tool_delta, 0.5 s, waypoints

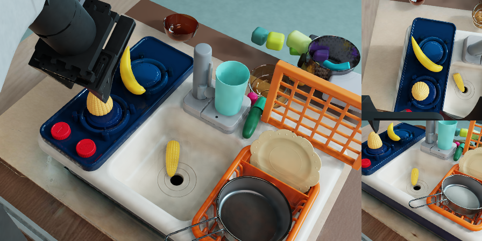R -129 418 355, 16 91 39, 90 2 -43, 54. Camera 552, 0 81 59, 100 0 0

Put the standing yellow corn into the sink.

R500494507495498503499
